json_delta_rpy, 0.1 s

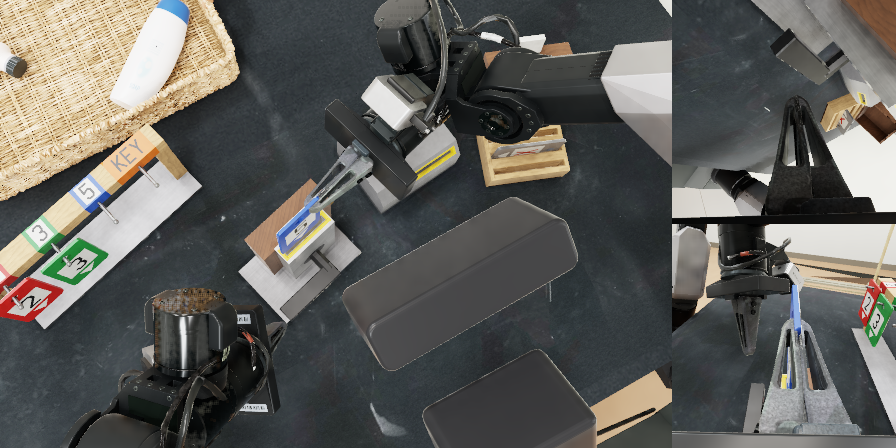R 337 18 227, -26 96 5, 97 26 0, 4. L 258 116 125, 20 -50 -84, 86 -31 39, 0. Camera 199 76 817, 18 -10 -98, -49 -87 0

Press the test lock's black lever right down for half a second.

{"right": {"rotation": {"roll": -0.1, "pitch": 0.0, "yaw": -0.1}, "grip": 0.00}}
